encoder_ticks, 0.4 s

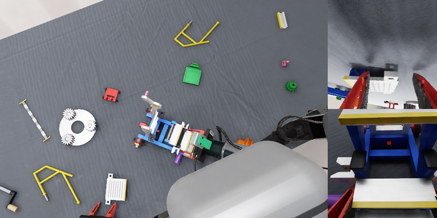R joints -22 138 -40 -115 -63 62, 265 -44 48, 64 59 -49, 67 -74 -1, 72. L joints 25 95 -34 97 40 107, 189 302 26, 41 -37 -83, 48 87 -15, 45. Camera 217 68 923, 21 -10 -97, -44 -90 0
1797,3624,1597,743,1335,2753,72,2327,3124,1657,3148,2498,3263,45

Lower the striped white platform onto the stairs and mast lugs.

1797,3624,1597,743,1335,2753,31,2326,3136,1649,3152,2501,3261,45
